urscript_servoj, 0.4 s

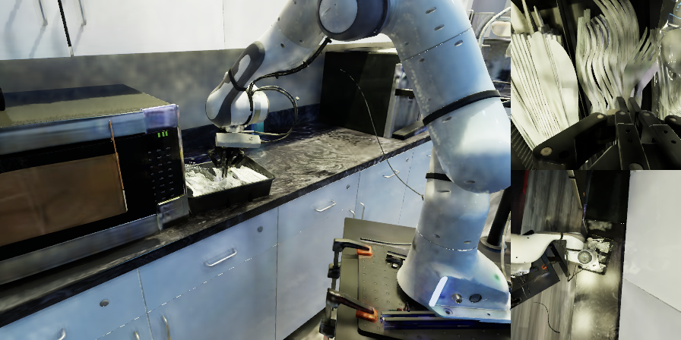R joints -8 29 -18 -111 21 149 16, 607 -279 66, 20 -3 -98, 83 54 15, 7. Camera 231 620 502, 26 -88 -40, -96 -28 -1
servoj([-0.1373, 0.5128, -0.3154, -1.9450, 0.3697, 2.6002, 0.2862])
rq_move(235)

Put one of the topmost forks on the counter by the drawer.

servoj([-0.1471, 0.4496, -0.3520, -1.9342, 0.3221, 2.5070, 0.2477])
rq_move(254)
